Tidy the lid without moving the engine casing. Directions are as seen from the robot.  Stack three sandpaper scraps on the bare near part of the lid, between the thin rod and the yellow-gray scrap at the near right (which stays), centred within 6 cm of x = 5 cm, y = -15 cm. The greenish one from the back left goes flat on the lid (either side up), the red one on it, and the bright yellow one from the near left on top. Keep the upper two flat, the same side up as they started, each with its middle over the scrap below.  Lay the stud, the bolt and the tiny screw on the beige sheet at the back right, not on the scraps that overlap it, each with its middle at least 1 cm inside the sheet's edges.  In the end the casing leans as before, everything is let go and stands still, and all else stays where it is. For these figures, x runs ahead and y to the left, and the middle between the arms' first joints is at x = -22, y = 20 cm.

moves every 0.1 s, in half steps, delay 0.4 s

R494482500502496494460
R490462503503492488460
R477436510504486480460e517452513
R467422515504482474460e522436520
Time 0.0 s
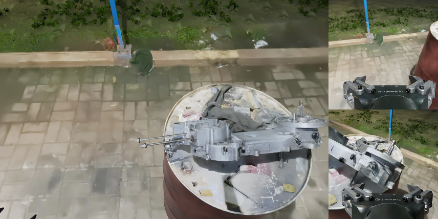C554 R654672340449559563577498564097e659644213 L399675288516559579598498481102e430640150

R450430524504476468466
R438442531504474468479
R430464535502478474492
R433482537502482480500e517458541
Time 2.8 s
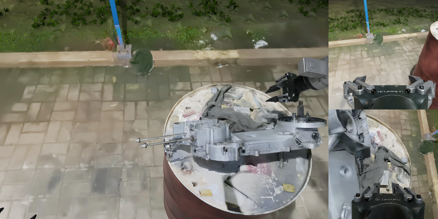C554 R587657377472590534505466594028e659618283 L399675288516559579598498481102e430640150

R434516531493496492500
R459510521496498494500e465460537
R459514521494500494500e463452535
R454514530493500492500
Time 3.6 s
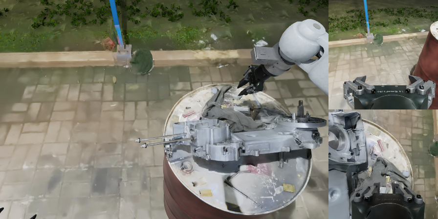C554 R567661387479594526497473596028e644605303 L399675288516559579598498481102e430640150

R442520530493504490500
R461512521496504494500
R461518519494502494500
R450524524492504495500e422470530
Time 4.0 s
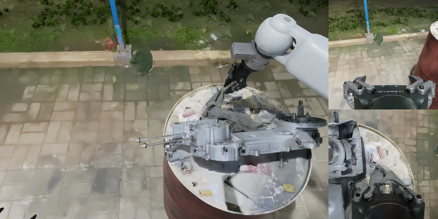C554 R554665392483597520497479598028e631600313 L399675288516559579598498481102e430640150

R436530525492504495500e404466533
R468516525497502492500
R469524518495500492500
R459540515491498493500
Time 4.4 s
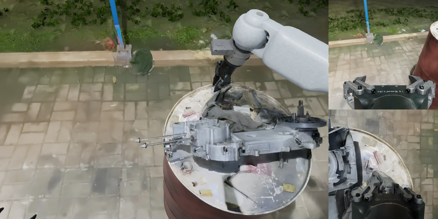C554 R545669395485598515498485599028e619596319 L399675288516559579598498481102e430640150

R447552514491496493500e404500525
R467534513494498494500e431488511
R485536513497496492500
R481548509495494492500
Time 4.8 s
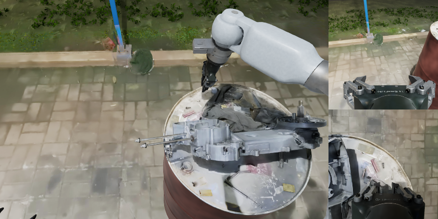C554 R536674399491599511497489599028e604593324 L399675288516559579598498481102e430640150

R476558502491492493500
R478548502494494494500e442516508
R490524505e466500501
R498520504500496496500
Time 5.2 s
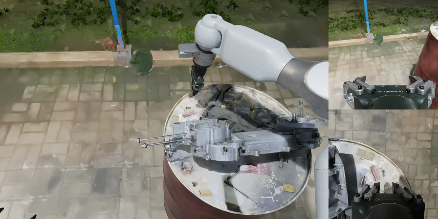C554 R530683401495600506494493600028e590594327 L399675288516559579598498481102e430640150

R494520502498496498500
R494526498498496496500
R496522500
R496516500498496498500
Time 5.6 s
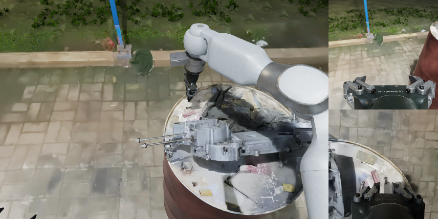C554 R527689401497600503490497599028e582598329 L399675288516559579598498481102e430640150

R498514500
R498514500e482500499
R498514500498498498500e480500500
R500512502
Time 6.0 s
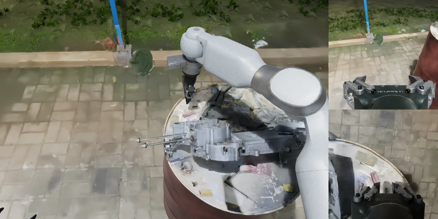C554 R525694400499600501488499599028e579600330 L399675288516559579598498481102e430640150

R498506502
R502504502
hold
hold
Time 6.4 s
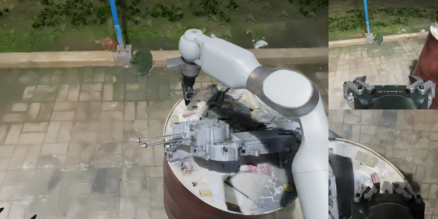C554 R525696400499600500487500599028e576601330 L399675288516559579598498481102e430640150

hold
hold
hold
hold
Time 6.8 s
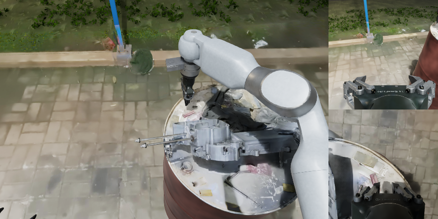C554 R525697400499600500487500599028e577601330 L399675288516559579598498481102e430640150

hold
R522508504
R547514508
R555526508
R542528505500502498500
R528528500
R522522500
R516512501
R506512500
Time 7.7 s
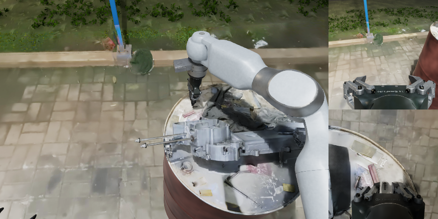C554 R534701402500600500487500599028e581602330 L399675288516559579598498481102e430640150

R500516500
R500518498
R500512500
R500510500
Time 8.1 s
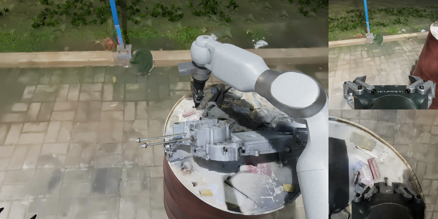C554 R536704403500600500487500599028e583604331 L399675288516559579598498481102e430640150

R500512500
R500512500
R500508500
R500508500
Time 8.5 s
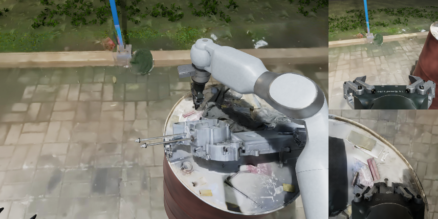C554 R537707402500600500487500599028e583605331 L399675288516559579598498481102e430640150

R500508498
R500506498
R500506498
R500508498
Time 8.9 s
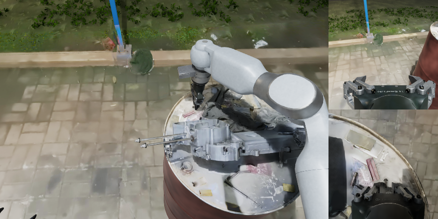C554 R537707403500600500487500599028e583606331 L399675288516559579598498481102e430640150

R500508496
R500506496
R500506496
R500504496498502500500
R500502496
R500504498500502500472
R500506498500502500472
R500504496500500500483
R500502496498500502493
R500502496498502502493
R500504496498502500493
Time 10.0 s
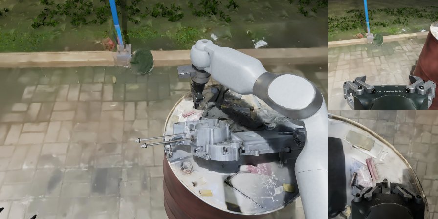C554 R537708403500600501487499599008e582606331 L399675288516559579598498481102e430640150

R500504498
hold
R500502496
R500502496
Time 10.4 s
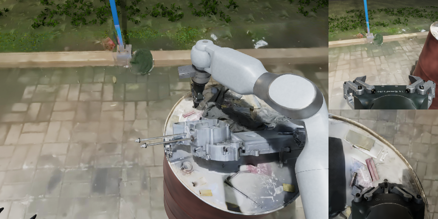C554 R537708403500600500488500599008e583606331 L399675288516559579598498481102e430640150

R500504496
R500504496
R500502496
R500502496
R500504496
R500504498
hold
R500502496
R500502496
R500504496
R500504496
R500502496
R500502496
R500502496
R500502496
R500502496
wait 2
R500482498
R500462498
R515428507502498502493
R529406512
R552428518506498502493
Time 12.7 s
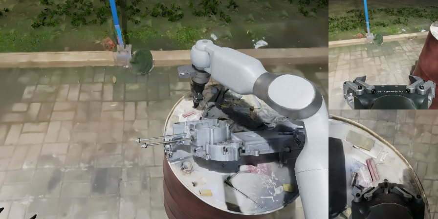C554 R537706402500600499488501599008e584604331 L399675288516559579598498481102e430640150

R564462519506496500493
R573480514
R543486509
R543490513
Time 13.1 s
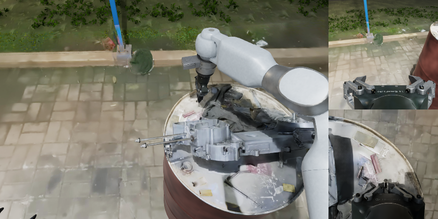C554 R542693403499600501487499599008e587599329 L399675288516559579598498481102e430640150

R557496514
R578496518502498500493
R551494514e519486493
R547494512e515484491
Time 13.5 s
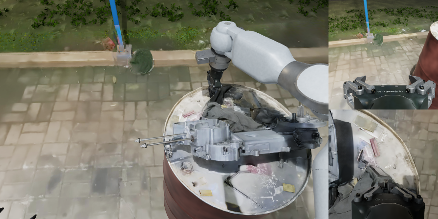C554 R552691405500600501485499599008e594596328 L399675288516559579598498481102e430640150

R559494516504498500493
R576494518
R551494512
R547494512502498500493
